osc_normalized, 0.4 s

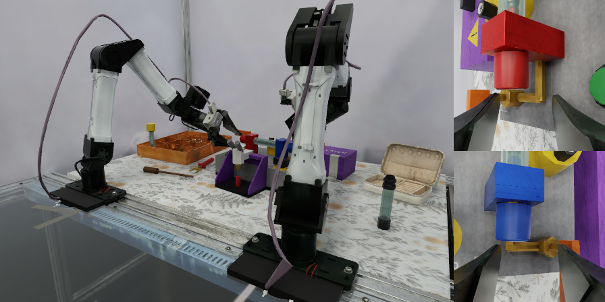R 394 -156 131, 31 77 -56, 93 -11 35, 51. L 401 74 115, 30 -88 -36, -64 9 -76, 47. Camera -482 -471 350, 81 53 -26, 55 -84 -1

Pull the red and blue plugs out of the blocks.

[-0.001, 0.002, 0.000, 0.012, 0.120, 0.006, -0.10, 0.002, 0.000, -0.003, 0.003, -0.001, -0.002, -0.07]
